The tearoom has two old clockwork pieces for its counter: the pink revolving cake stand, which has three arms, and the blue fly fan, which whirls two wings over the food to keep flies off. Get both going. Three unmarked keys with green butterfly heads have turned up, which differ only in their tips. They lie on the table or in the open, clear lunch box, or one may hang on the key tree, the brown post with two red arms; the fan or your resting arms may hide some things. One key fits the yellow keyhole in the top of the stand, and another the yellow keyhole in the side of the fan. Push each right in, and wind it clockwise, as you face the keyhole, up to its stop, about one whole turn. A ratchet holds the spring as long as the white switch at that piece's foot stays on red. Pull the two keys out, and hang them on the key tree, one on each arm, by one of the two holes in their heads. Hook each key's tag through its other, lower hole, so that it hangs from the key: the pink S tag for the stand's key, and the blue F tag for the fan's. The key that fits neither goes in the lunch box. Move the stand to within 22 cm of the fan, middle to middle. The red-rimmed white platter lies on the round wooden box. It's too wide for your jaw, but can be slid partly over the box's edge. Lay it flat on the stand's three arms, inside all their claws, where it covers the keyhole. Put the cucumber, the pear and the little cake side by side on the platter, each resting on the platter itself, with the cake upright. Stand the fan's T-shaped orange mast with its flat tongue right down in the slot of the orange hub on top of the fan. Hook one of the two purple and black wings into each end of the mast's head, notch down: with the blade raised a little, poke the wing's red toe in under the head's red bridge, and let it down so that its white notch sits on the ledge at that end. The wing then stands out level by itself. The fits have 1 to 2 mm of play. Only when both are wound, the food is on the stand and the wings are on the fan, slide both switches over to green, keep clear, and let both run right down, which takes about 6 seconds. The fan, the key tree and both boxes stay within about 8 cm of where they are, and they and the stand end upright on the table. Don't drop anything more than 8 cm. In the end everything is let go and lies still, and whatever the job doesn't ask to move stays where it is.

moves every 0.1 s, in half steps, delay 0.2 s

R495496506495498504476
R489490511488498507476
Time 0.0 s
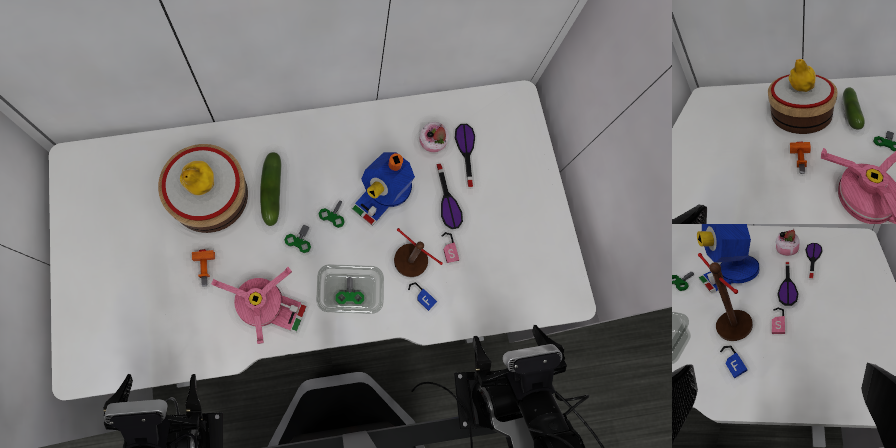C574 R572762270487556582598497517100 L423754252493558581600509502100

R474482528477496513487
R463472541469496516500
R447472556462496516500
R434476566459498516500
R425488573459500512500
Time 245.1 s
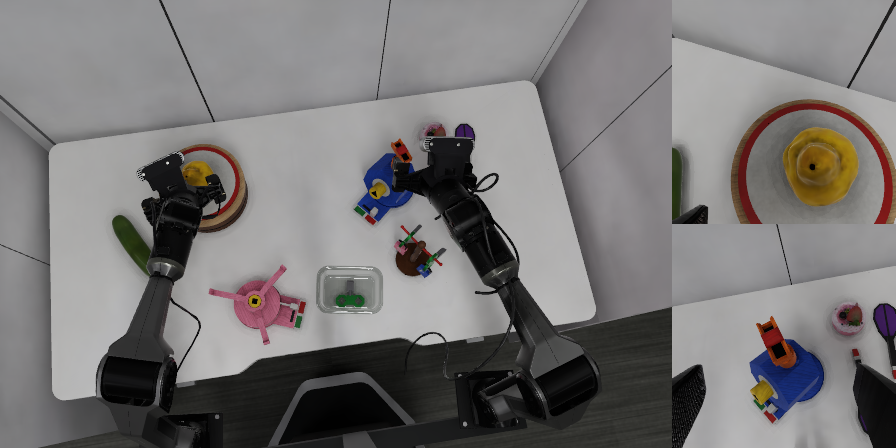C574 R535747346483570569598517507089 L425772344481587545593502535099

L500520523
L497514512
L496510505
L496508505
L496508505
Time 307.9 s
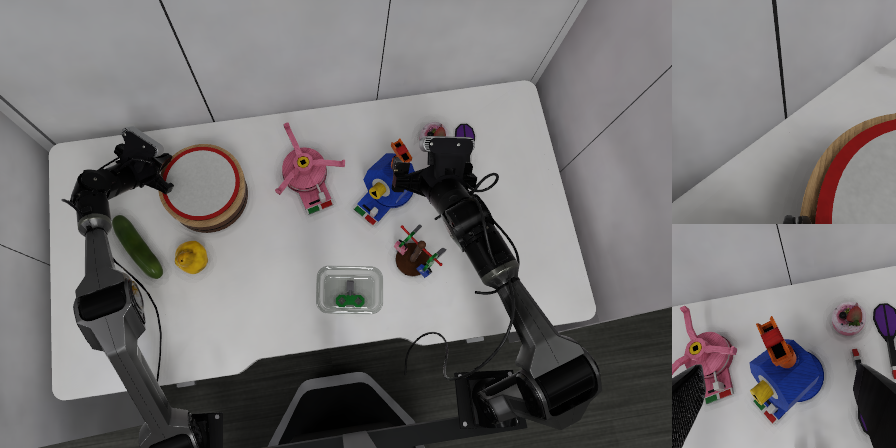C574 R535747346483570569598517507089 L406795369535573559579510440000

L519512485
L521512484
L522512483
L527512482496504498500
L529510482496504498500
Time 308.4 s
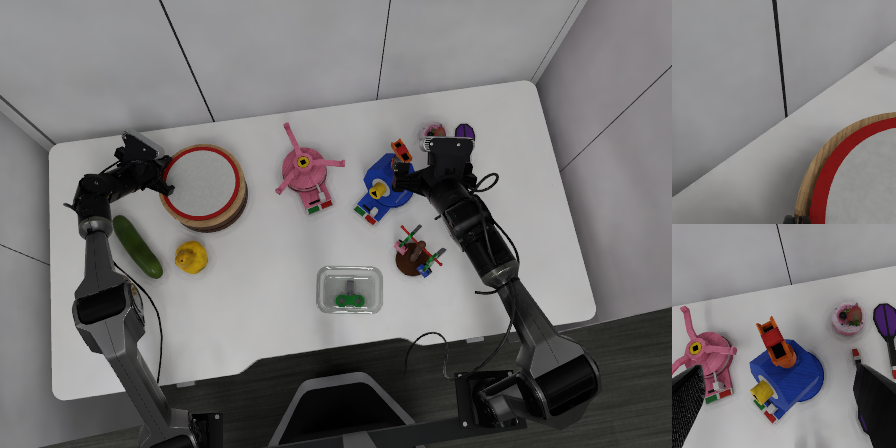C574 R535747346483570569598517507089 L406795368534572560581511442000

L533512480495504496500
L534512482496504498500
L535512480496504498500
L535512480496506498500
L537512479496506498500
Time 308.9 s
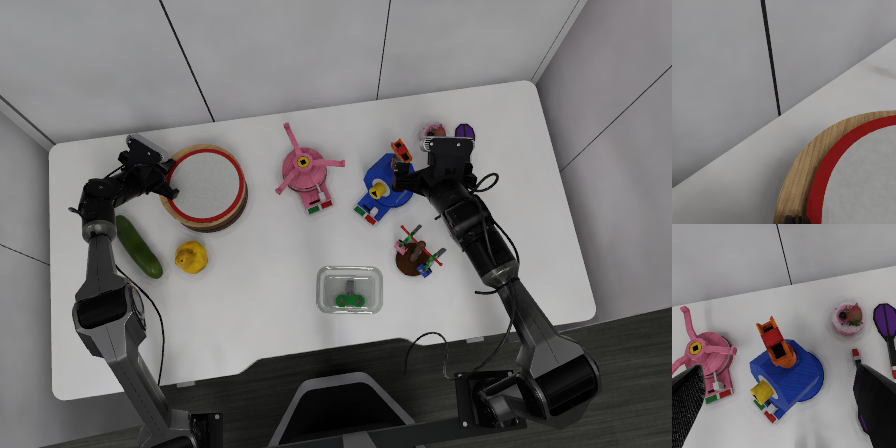C574 R535747346483570569598517507089 L409795366533572560581511443000

L537512479496506498500
L537512479496504498500
L537512479496504498500
L536512478495504496500
L534512479495506496500
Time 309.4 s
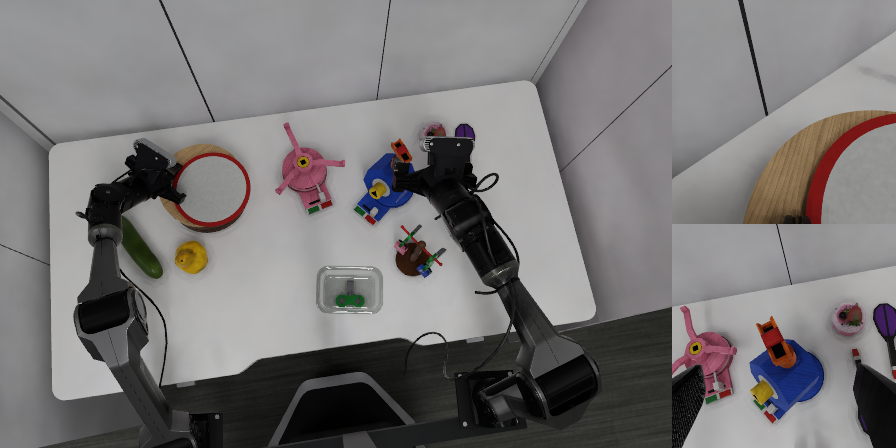C574 R535747346483570569598517507089 L413795363533572560581511443000

L529512482496506498500
L523510487496506498500
L518498491496504498500
L517486492496504498500
L514472492496504498500
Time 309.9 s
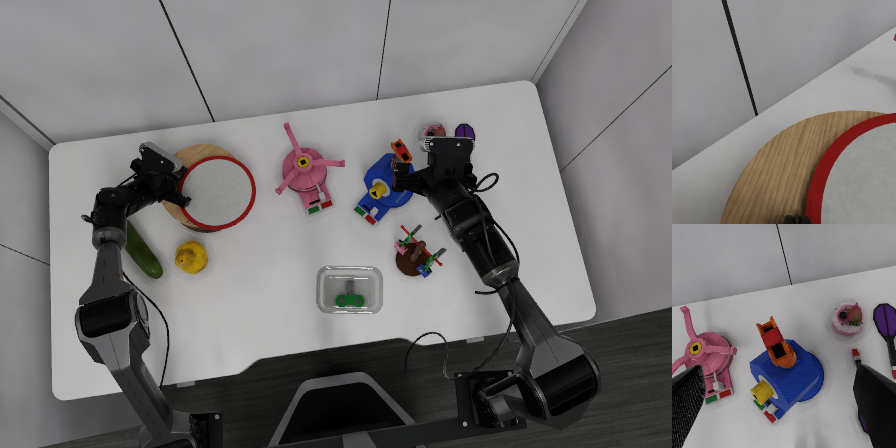C574 R535747346483570569598517507089 L415795362534572560581511442000

L512460493496504498500
L512456496
L509460498
L508474497
L509486495
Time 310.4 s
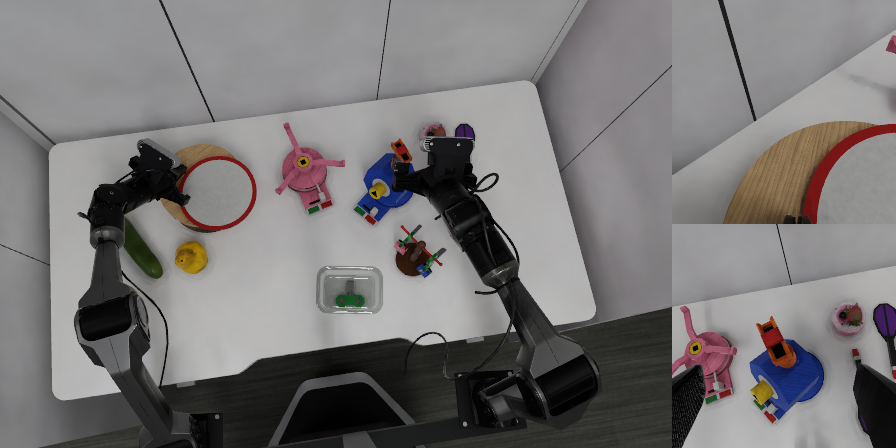C574 R535747346483570569598517507089 L416790361534573559581509442000

L509490495
L508492497
L508492497
L508492497
L508492497
L508492497
L508492497
L508492497
L508492497
L508492497
L506492498
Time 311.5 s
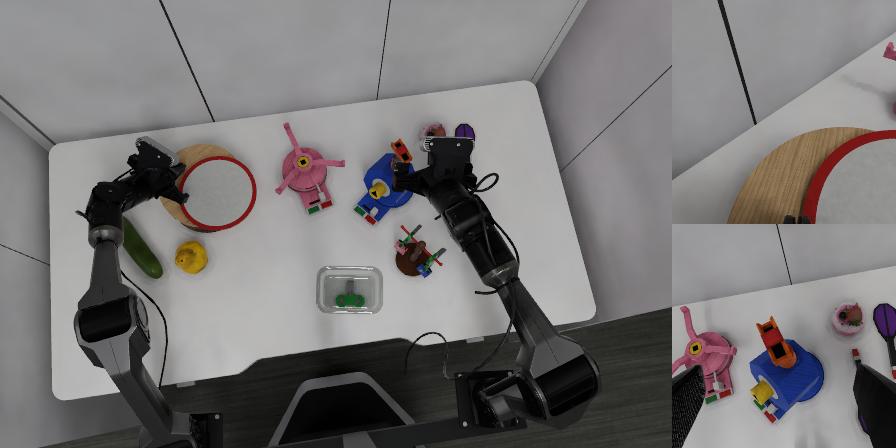C574 R535747346483570569598517507089 L416789361535573559581509442000

L504494499
L504498499
hold
hold
R479502506508486494460 L513486490
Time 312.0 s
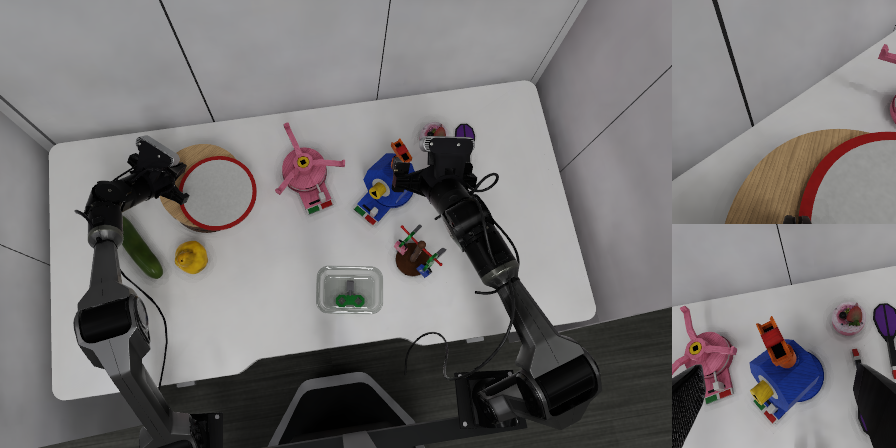C574 R535747346483570569598517507089 L416788361535573558580509441000

R457504513515472486460 L522472483499504498500
R418516528531448471460 L541450461495506496500
R384534536543430457475 L556434445491506495500
R361552539553418447488 L567422423487506493500
R350562537557414443500 L572416410487506493500
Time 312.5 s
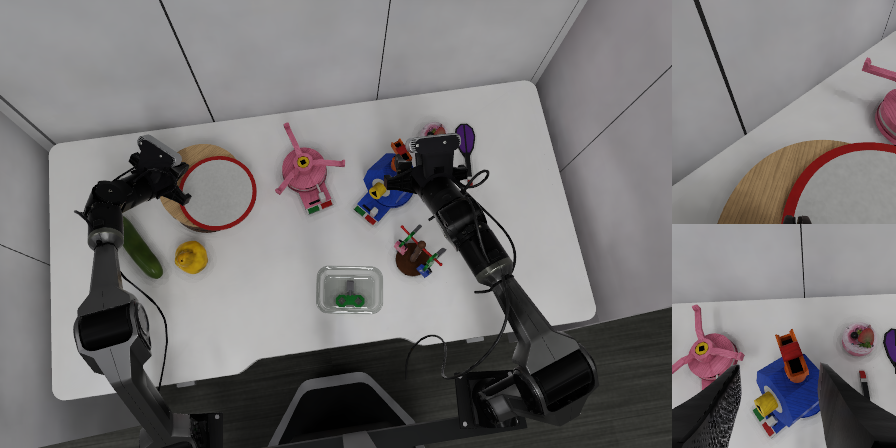C574 R525748350475563573596504529035 L421780357537573557579507439000

R347572524560414447500 L570420398485506494500
R346576513561414451500 L566428392484504495500
R348580493561416458500 L558442395484504495500
R349582477562416463500 L550452401485502497500
R353584456563418467500 L537468416486502498500
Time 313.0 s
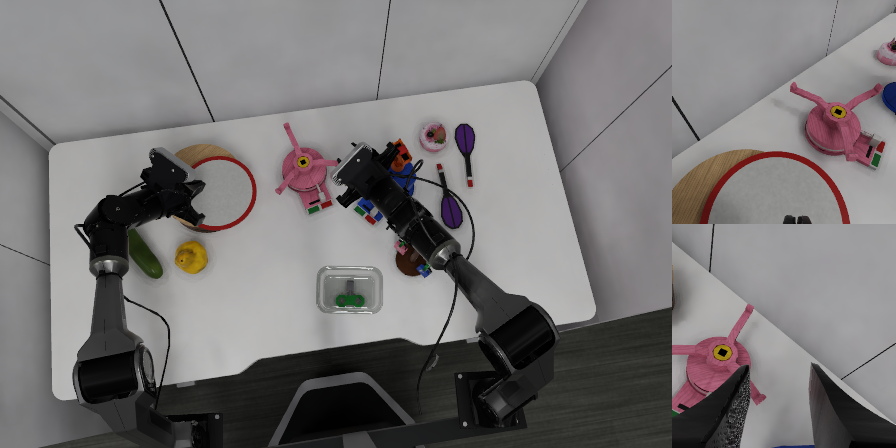C574 R493765356447545572553451569033 L436759336543576549576499435000

R356584444565418470500 L528478428489500499500
R364582428571418478500 L518490448490500500500
R368578417573418484500 L514496462492498499500
R383566416581422493500 L507502477494500499500
R395558416584428501500 L503508488
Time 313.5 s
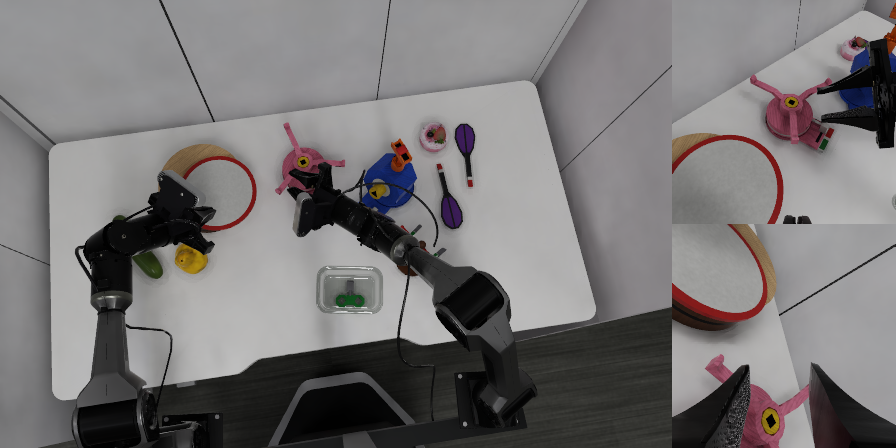C574 R468782347421532552506419559033 L442753324544578544575495434000

R423548433580442506500 L501510494
R445542449574454508500 L500510497
R468528469557470509500 L500508497
R481516482542480508500 L500508497
R490504490525490506500 L500508497
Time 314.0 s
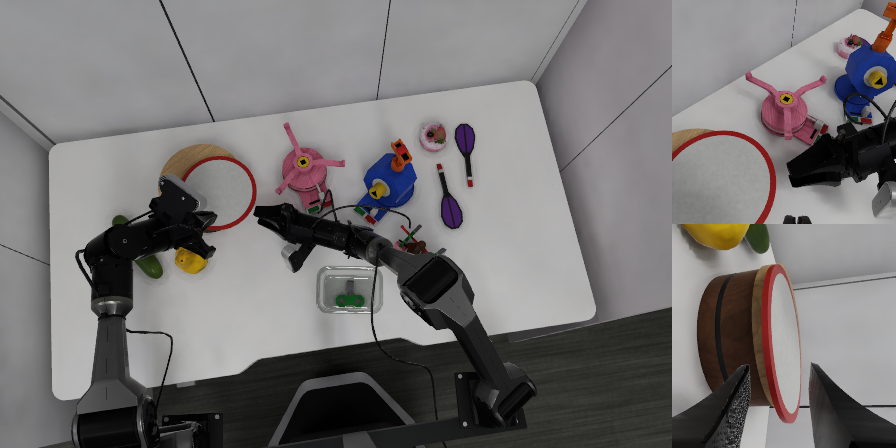C574 R452794334404511527492401510033 L442753323544579544575495435000

R494496495514494505500 L500508497
R498494497505498504500 L499508498
R499494498 L499508498
R500494500 L500506500
R500496500 L500504500
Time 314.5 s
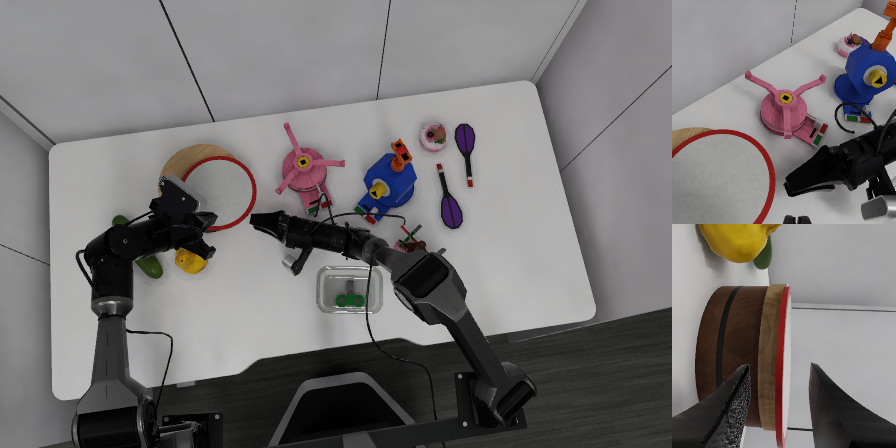C574 R450795333403506524494400500033 L442754322544579543575494435000

R500496500 L500504500
R500496500 L500504500
R500496500 L500504500
R500496500 L500504500
L500504500
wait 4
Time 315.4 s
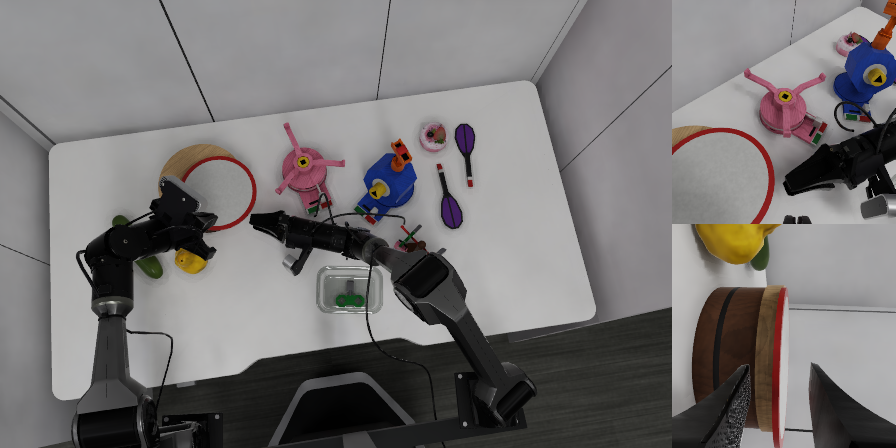C574 R450795333403505523494400500033 L442754322544579543575494435000

R488500504
R478502507
R468504507
R465508507
R462510504
R463510501
R467508503
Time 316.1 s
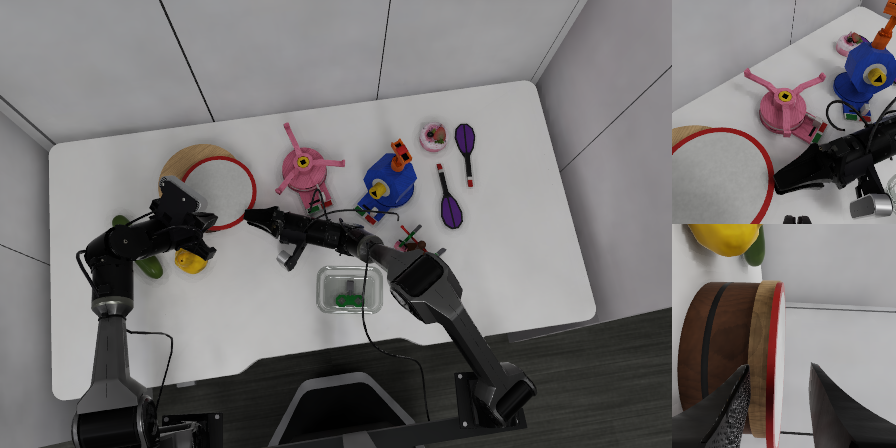C574 R446794335403504524496400498033 L442754322544579543575494435000

R470508503
R480506500
R489506499
R492506496
R495506496
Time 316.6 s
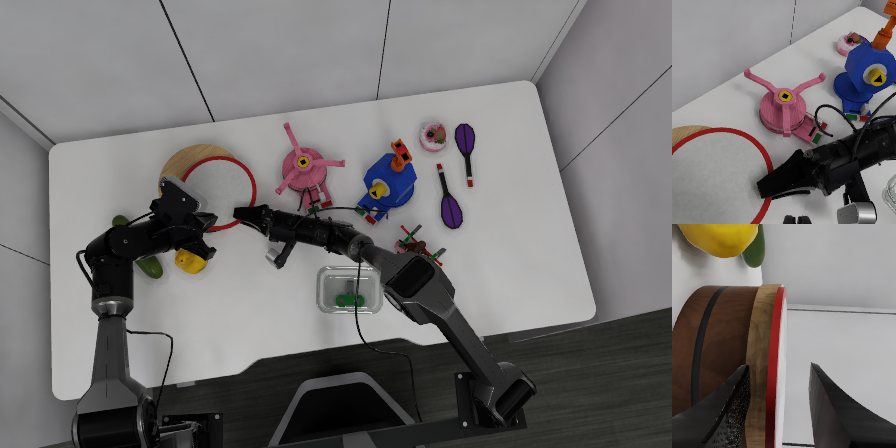C574 R441795336403504524495400498033 L442754322544579543575494435000

R495506496
R495504496
R495504496496500498467
R495504496496500498467
R495504496498500497482
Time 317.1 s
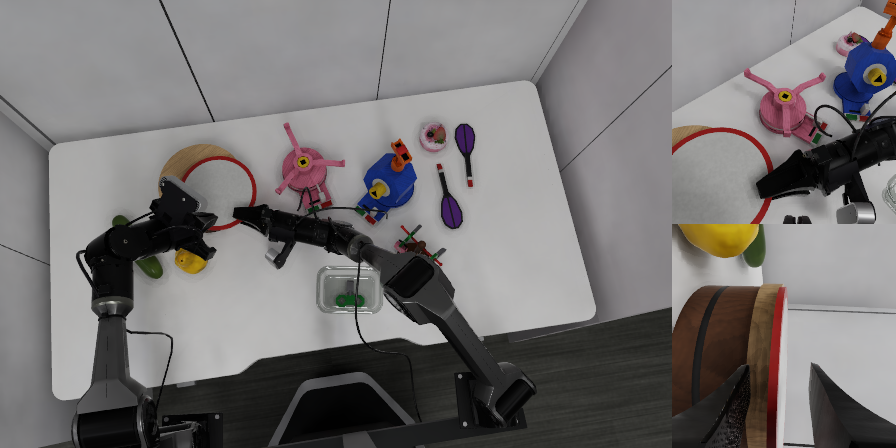C574 R441795337403504524495400499018 L442754322544579543575494435000

R496506495498500497495
R496508495496500495495
R496508495496500495495
R496508495
R496508495
R496508495
R496508495
R498508497
R498508497
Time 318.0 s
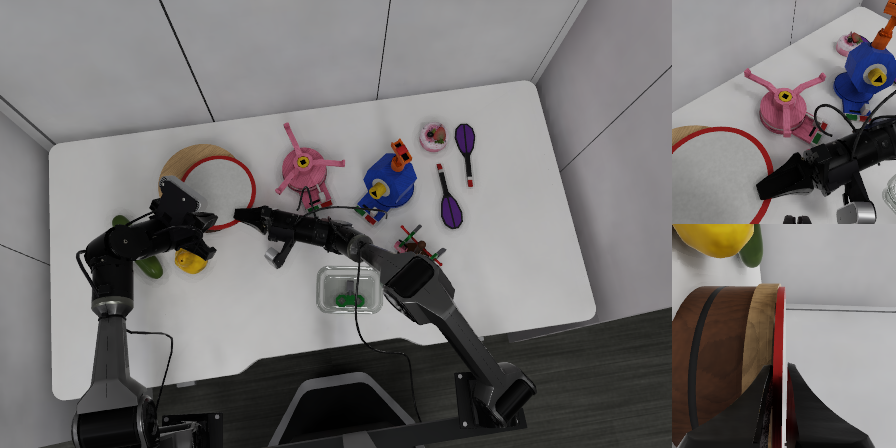C574 R441794337403504524496400500005 L442754322544579543575494435000

R498510497
R500510497
R500510497
R500510497
R500510497
R500510497
R500510497
R500504497
R500498497
R500492497
R502488496
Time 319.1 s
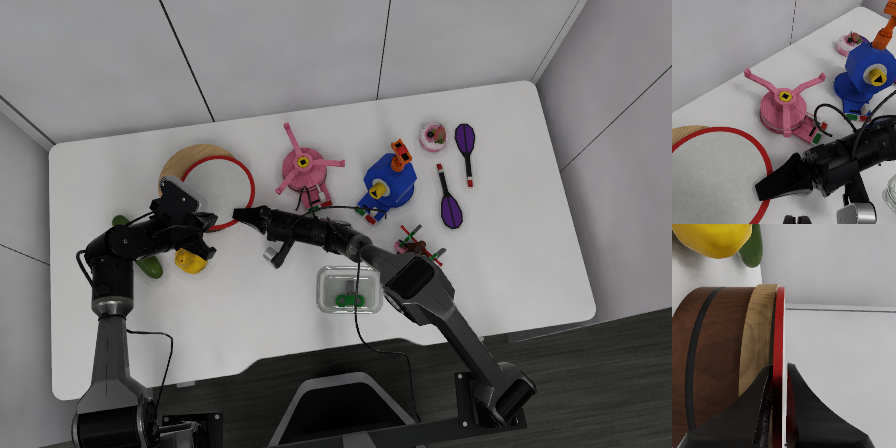C574 R440794337403505524495400500005 L442754322544579543575494435000

R502486496
R502482496
R503478498
R503474498
R503470498
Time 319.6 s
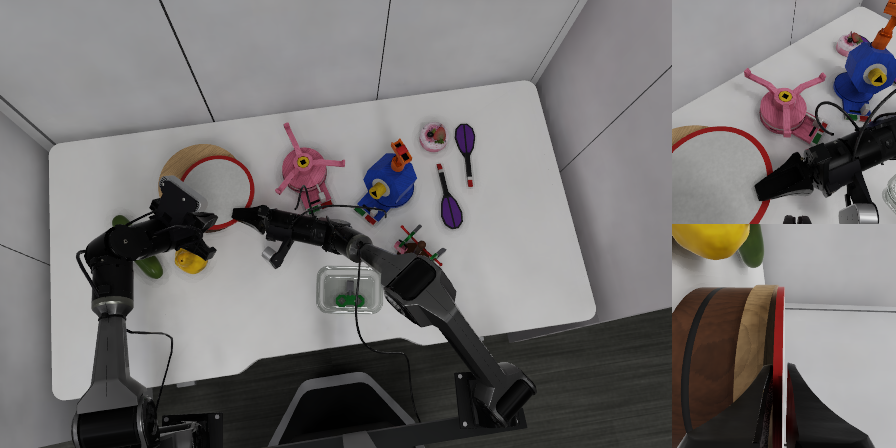C574 R440793336403508524493400501005 L442754322544579543575494435000

R502468499
R502464499502500506496
R502460499503500508496
R502458499503498508496
R500454500505498509496
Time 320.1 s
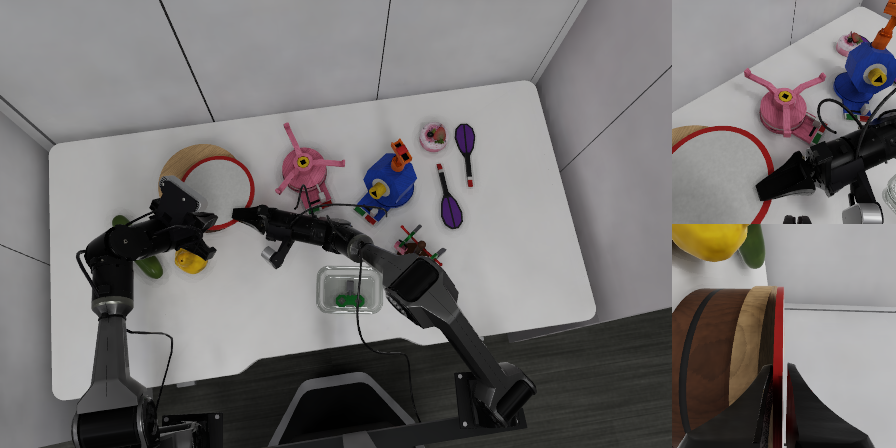C574 R441792336404510524490400502005 L442754322544579543575494435000

R501450502505498509496
R501448502507498510496
R501450502507498510496
R501454502506498511496
R501458502506498511496
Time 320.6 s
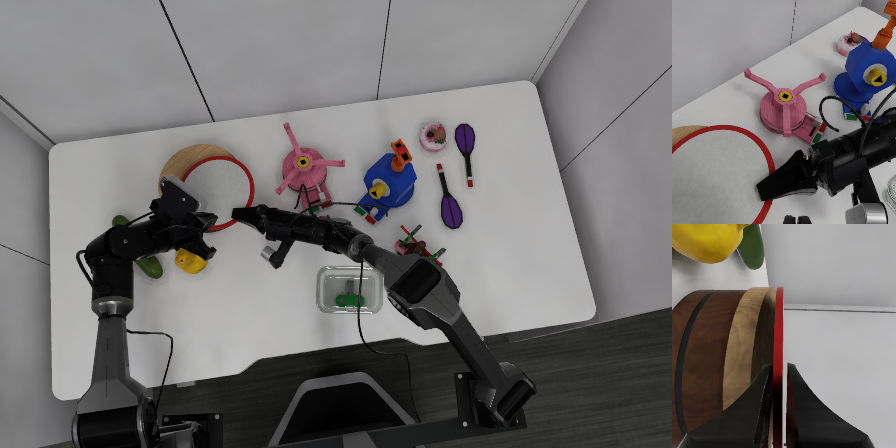C574 R441790336404511524489401502005 L442754322544579543575494435000

R500462503506500511496
R500468503506500511496
R500472503506498511496
R500476503506498511496
R500476503506500511496
R500474503506500511496
R500470503507498512496
